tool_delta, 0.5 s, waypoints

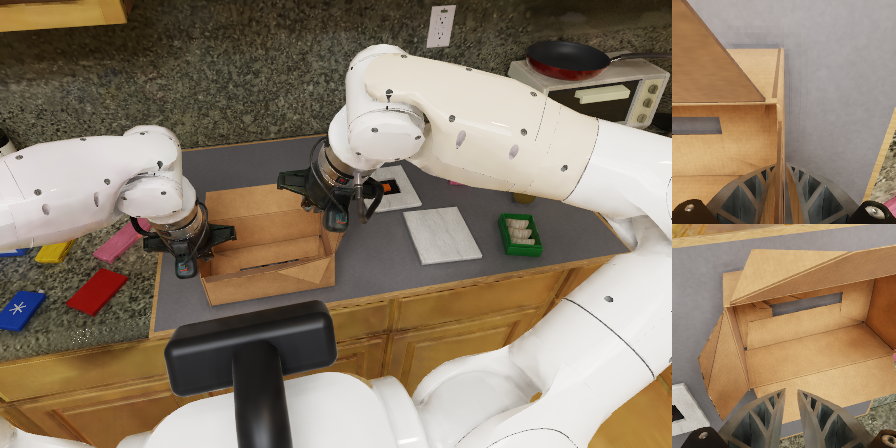R -36 465 527, -29 87 41, -96 -26 -14, 10. L -248 597 529, -8 94 33, -98 -1 -21, 5. Camera 735, 0 69 72, 100 0 0

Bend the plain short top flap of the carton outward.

R490472499510506541530 L484502475501500500503
